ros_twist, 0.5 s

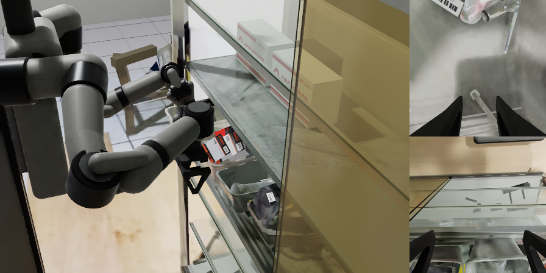R 306 -194 138, 0 -3 -100, 4 100 -3, 89. L 460 138 30, 36 -18 -92, -9 -98 16, 35. Camera -1 -1148 892, 29 80 -53, 94 -34 0

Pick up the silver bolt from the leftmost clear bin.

right_twist: {linear: {x: 0.000, y: 0.000, z: 0.000}, angular: {x: 0.00, y: 0.00, z: 0.00}}
right_gripper: {position: 0.089}
left_twist: {linear: {x: 0.002, y: 0.001, z: -0.021}, angular: {x: 0.00, y: 0.00, z: 0.00}}
left_gripper: {position: 0.037}
